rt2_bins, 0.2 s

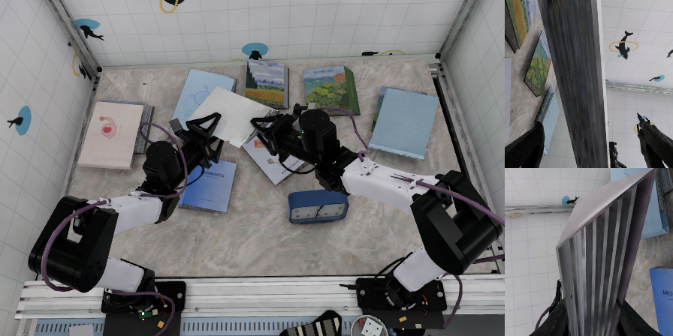R 348 18 212, 61 75 -25, -15 -19 -97, 30. L 360 115 198, 80 -60 -3, 10 7 99, 67. Camera -172 -7 943, 49 5 -87, 0 -100 -5

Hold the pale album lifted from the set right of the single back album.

0 127 128 127 128 129 129 255 128 128 128 128 128 128 70
